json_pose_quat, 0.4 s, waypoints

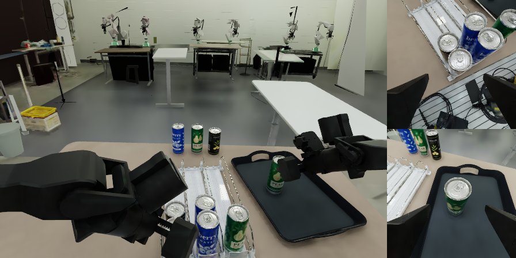R 445 -302 143, 70 26 -67, 35 -94 0, 86. L 205 74 167, 51 -23 -83, -45 -89 -2, 86. Camera -91 12 552, 88 -1 -47, 0 -100 2
{"right": {"position": [0.445, -0.302, 0.143], "rotation": [0.071, -0.899, -0.161, -0.402], "gripper": 0.086}, "left": {"position": [0.205, 0.074, 0.167], "rotation": [0.056, 0.930, -0.226, 0.286], "gripper": 0.086}}

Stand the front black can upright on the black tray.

{"right": {"rotation": [0.070, -0.899, -0.160, -0.402]}, "left": {"position": [0.241, 0.046, 0.099], "rotation": [0.052, 0.935, -0.223, 0.271]}}
